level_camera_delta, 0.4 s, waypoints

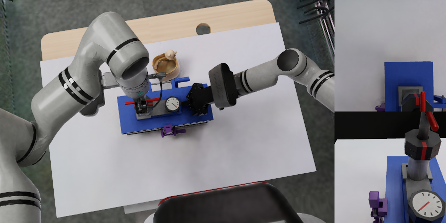R 52 877 182, -70 71 -12, -17 -1 98, 0. L -61 740 163, 1 100 0, -14 0 99, 14. Camera 984, 0 98 18, 100 0 0

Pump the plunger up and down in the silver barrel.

R500500500500500500500 L499509499500500500486
